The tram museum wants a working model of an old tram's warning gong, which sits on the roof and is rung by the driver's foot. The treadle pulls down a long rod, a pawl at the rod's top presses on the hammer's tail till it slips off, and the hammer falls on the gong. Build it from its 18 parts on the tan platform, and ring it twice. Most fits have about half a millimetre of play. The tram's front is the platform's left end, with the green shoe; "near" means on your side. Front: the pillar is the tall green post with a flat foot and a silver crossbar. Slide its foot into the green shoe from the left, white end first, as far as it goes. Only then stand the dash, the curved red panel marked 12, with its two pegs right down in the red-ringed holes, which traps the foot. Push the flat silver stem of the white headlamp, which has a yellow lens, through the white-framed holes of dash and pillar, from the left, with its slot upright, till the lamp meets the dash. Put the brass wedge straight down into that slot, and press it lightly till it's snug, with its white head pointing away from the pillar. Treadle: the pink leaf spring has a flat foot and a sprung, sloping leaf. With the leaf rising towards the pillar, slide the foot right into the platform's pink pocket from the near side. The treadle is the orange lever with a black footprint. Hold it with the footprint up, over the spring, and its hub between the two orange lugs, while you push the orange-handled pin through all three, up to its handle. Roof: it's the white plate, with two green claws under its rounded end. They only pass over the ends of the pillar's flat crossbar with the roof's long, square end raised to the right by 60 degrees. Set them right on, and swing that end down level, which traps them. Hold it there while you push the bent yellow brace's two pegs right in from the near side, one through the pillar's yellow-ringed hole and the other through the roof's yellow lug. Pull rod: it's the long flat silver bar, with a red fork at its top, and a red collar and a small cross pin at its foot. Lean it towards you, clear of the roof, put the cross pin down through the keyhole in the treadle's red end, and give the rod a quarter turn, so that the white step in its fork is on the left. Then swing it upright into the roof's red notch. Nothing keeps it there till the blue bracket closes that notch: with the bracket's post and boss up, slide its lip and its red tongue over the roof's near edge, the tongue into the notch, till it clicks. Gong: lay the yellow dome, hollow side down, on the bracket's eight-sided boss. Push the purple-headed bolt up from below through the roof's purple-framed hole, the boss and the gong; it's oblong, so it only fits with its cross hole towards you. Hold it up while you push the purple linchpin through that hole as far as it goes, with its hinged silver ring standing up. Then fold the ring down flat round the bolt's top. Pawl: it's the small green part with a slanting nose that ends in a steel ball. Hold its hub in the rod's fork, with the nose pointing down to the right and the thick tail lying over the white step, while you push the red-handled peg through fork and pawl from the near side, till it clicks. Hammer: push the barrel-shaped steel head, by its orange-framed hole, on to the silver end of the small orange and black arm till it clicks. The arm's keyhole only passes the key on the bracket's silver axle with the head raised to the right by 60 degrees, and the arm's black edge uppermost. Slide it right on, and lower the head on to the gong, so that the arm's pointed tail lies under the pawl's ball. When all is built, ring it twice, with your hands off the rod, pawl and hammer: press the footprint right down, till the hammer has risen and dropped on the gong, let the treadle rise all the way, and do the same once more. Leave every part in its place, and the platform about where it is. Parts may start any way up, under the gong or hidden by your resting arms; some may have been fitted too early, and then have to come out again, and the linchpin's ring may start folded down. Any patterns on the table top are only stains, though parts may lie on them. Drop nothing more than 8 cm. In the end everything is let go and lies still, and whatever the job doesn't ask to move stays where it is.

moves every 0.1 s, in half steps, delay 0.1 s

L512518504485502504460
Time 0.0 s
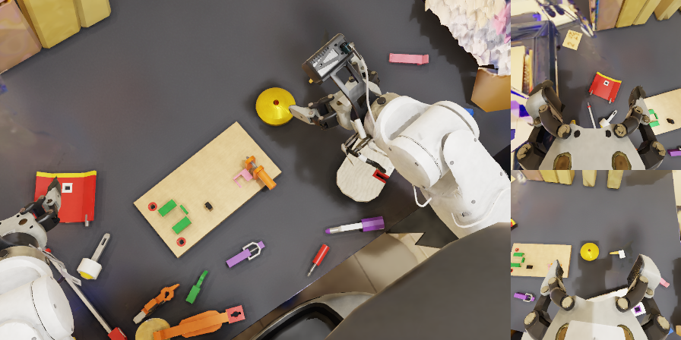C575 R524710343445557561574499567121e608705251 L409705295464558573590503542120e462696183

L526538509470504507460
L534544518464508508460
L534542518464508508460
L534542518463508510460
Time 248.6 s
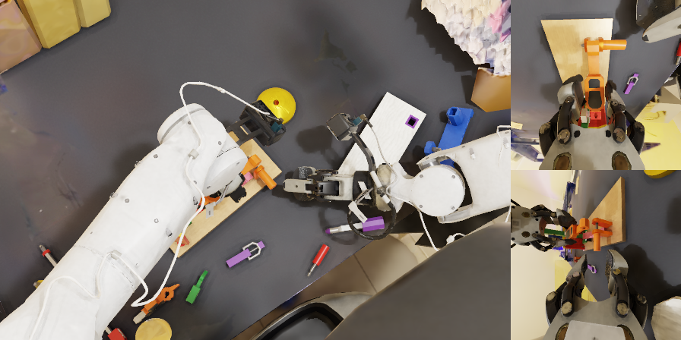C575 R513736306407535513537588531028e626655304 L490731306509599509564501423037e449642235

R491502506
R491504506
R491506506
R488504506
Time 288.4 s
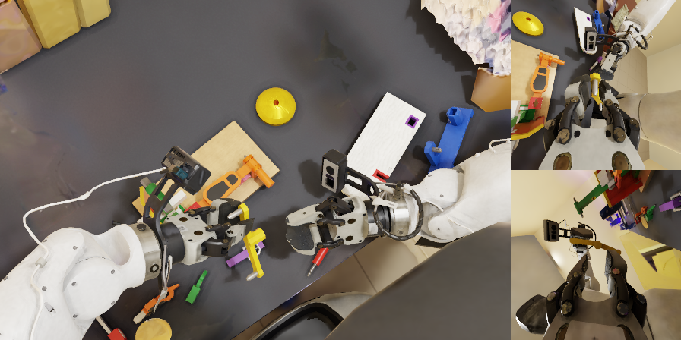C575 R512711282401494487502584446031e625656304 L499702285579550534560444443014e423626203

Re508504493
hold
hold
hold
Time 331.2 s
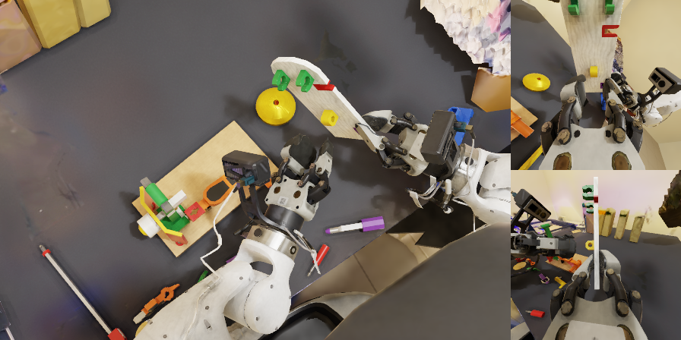C575 R539702322409491541541502591009e642642294 L525700314542500591570436468028e442674209

L496504492
L500502497
hold
Le502508494
R488486509515496496492 L497518490486492502509
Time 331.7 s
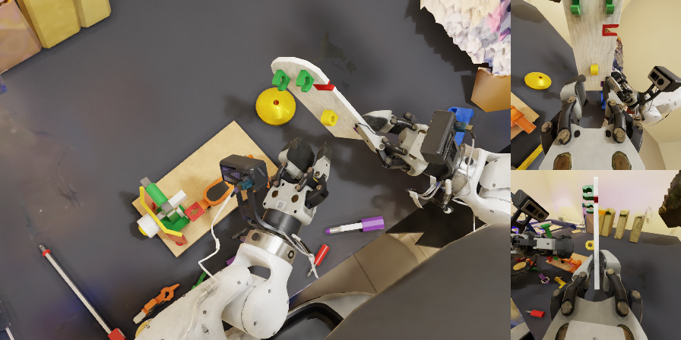C575 R539702322409491541541502591009e642642294 L525701314542501591570437468028e441674207

R478474519532494491492 L493534482470484503509
R476464529537494490492 L501534476466484502505
R474462528536492489492 L501532476468482503500
R474462531537494490492 L500532477468482503500
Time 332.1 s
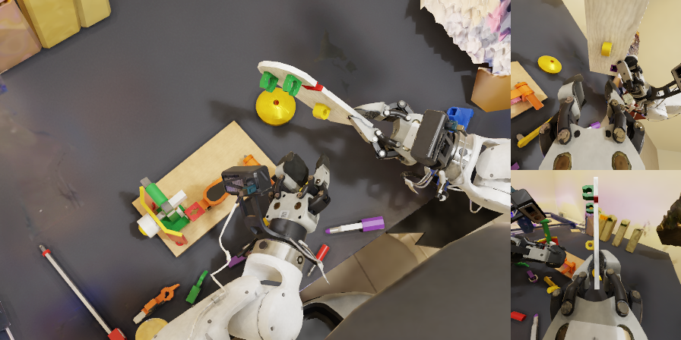C575 R534697325406489534535478591009e642641294 L523709310529524593575435493036e442676206

R475460534537494490492 L504532478468484503500
R473464530536492489492 L503532480468484503500
R474460531537494490492 L504532478469482502500
R474462531538494489492 L501532478469482502500
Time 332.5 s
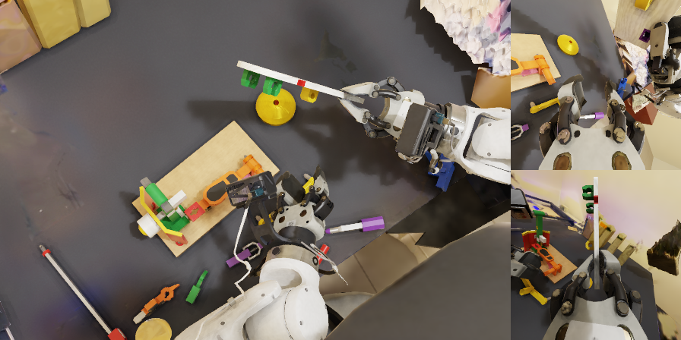C575 R529690331404489526528452583009e642639295 L522717305516547587577439519036e446679206

R473462530537492490492 L501532478466482502500
R473460530537492490492 L500530480466480502500
R473462530537494490492 L500530483468480503500
R473460530537494490492 L490534483467482510500e505424596
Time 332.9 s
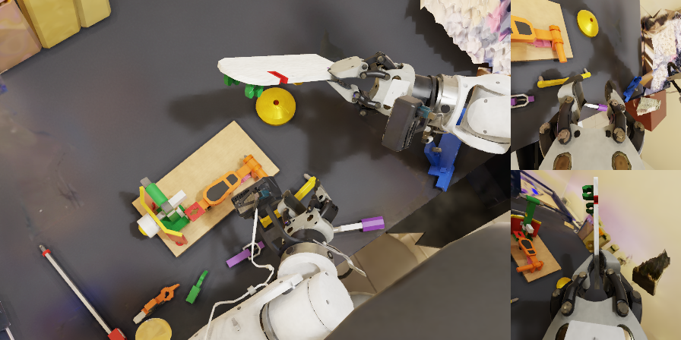C575 R524684336402491518519430569009e640637297 L522725300505566575573446543036e451679213

R473462530537492490492 L492536481464482511500e517436585
R473462530537492490492 L492536481466480509500e527450568
R473462530537494490492 L494532485470482507500
R473460530537494490492 L494532485470482507500
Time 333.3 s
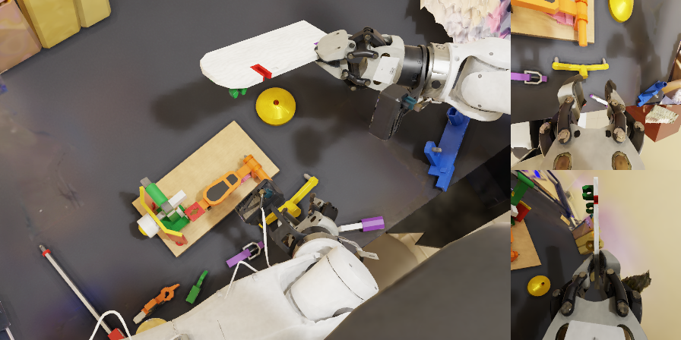C575 R519677340401495510509413549009e637634299 L521733294492583554568465564036e455669227

R474460531537494490492 L496532485468482506500e536472542
R474460531538494489492 L500516497482490504500e521464536
R474460528537494488492 L496502509
R476452522536494489492 L498498503
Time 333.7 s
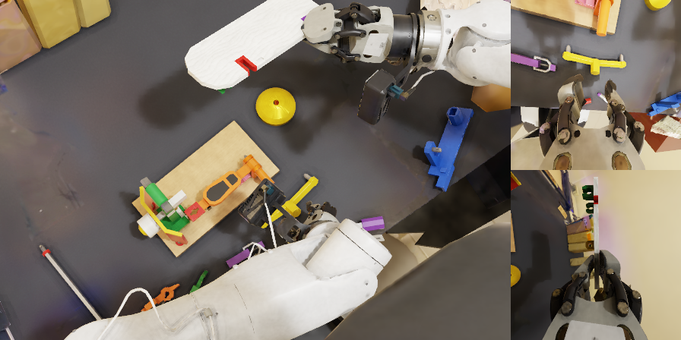C575 R514671345400502504499403525009e635630301 L520737293485590541563477574036e460664233

R481444518537496490492 Le498466519
R487430510536498489492 Le499454524
R492420501533500490492 L498496506
R496436499524500495492
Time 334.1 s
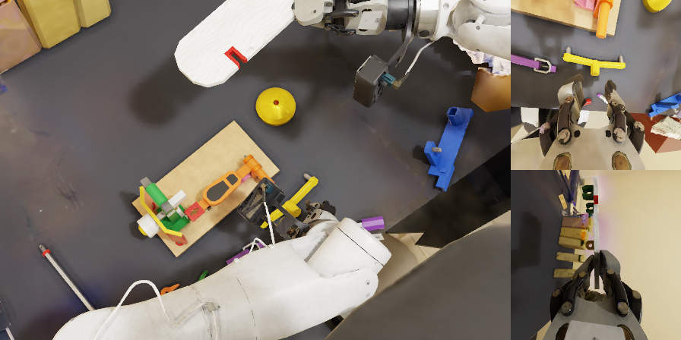C575 R512660347401511503489401500009e635627301 L520737293485590541563477574036e460659236

R499436494521500496492 Le504458521
R503434490523502492492 Le505444526
R503422490524502495492 L494498505
R504422488525502494492
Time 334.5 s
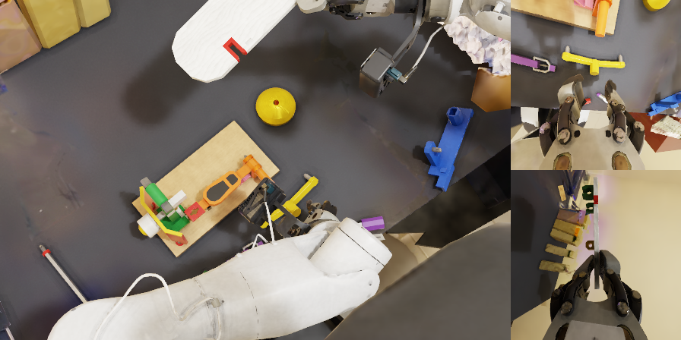C575 R512649345401516505484402486009e639626297 L520737293485590541563476574036e460654238

R504420485527502490492 Le508458519
R502424487525500494492 Le510450523
R507428478524500491492 L496496505
R515436466526502485492
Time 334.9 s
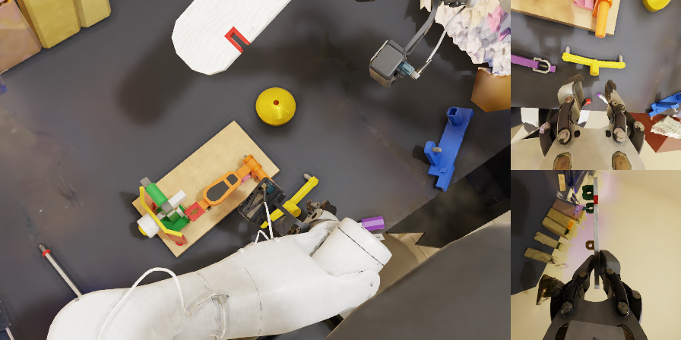C575 R513638343403522508476407471009e642626294 L520737293486590541563476574036e461650240

R510444470519502492492
R513454462517502488492 Le508468513
R523466450518504479492 Le509468512
R518462453517500488492 L498498503
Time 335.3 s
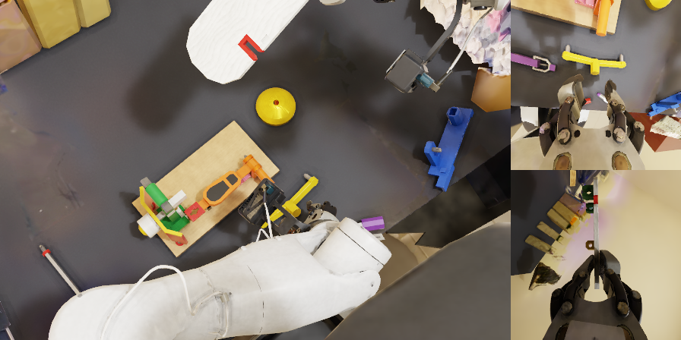C575 R517630334408535514462417459009e645628291 L520737293485590541563476574036e462647241

R520468453515502486492
R527478448516504479492
R521472446516502482492
R522474447516502482492 Le505480506
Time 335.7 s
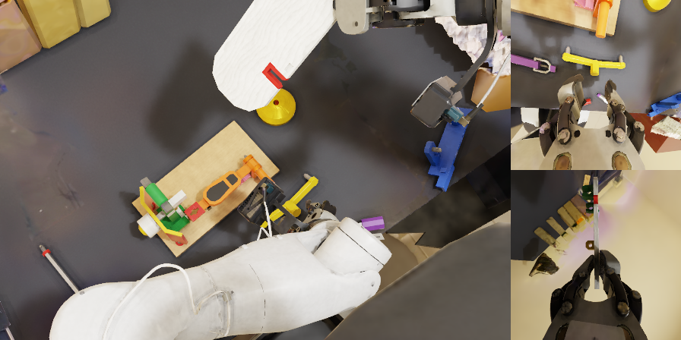C575 R522626324413546519451427452009e646629290 L520737293485590541563476574036e463646242

R525478446517502480492 Le505480506
R522476451516502482492
R510482473509502492492
R508486479508502493492
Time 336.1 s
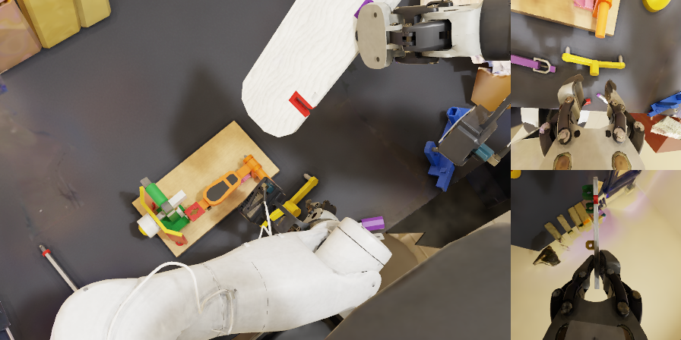C575 R526623315419554524442438447009e647625289 L520737293485590541563476574036e463644242

R512490477507502490492e504472488
R511486476509502492492e505468484
R510488483508504493492
R508490486506502495492
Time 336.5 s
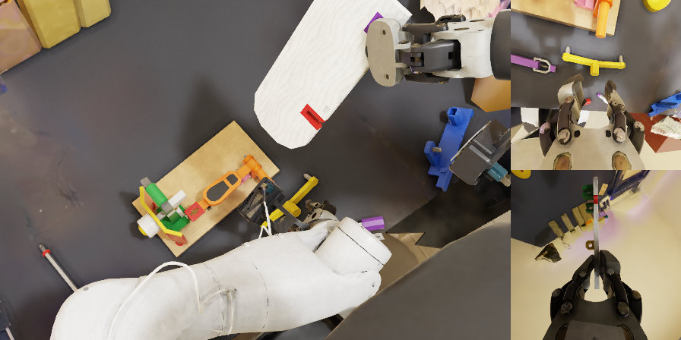C575 R528621311423558528438443446009e647621287 L520737293486590541563476574036e463644243

R505492486505500494492
R506492489505502496492
R506492489505502496492
R507492488504500495492e505478484
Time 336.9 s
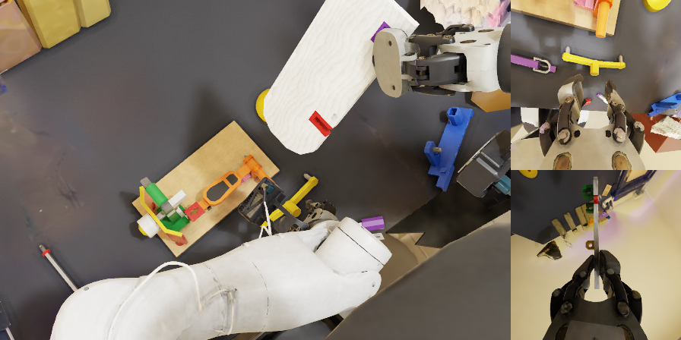C575 R529621308426560530435447445009e647618285 L520737293486590541563476574036e463644243

R504494491e506476482
R503494500
R500494503
R500496503
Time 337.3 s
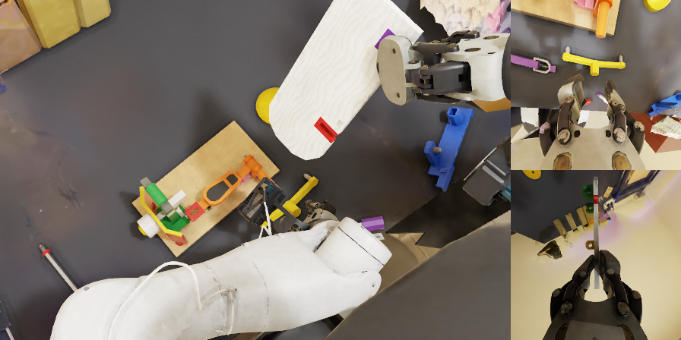C575 R530621307427561530435449444009e648616284 L520737293486590541563476574036e463644243

R500496503
R500496503
hold
hold
hold
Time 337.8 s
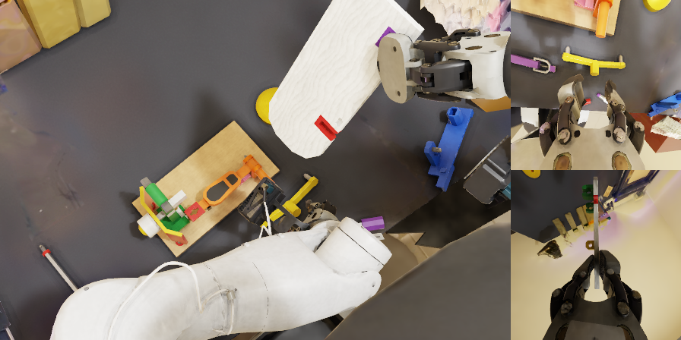C575 R530620307427561530435449444009e648616284 L520737293486590541563476574036e463644243

hold
L499506502503500500495
L496510505503500500495
L496514505
L498508503
L499510502
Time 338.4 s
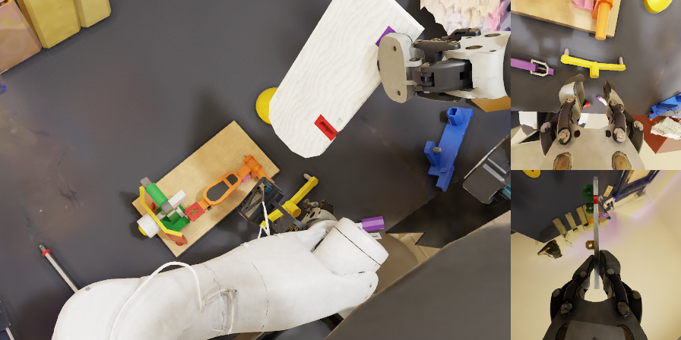C575 R530620307427561530435449444009e648616284 L520739294486590542563475574032e464645242

L499512504502500501500
L498514506
L499508504
L498510503502500501500
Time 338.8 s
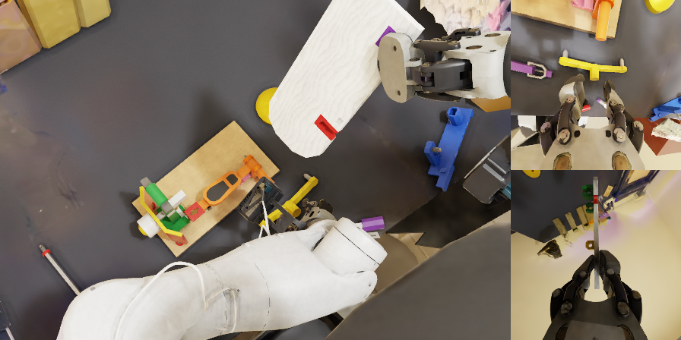C575 R530620307427561530435449444009e648616284 L519741295485589543563475574032e464646243

L498512506
L499514504
L498514506502500501500
L498514506
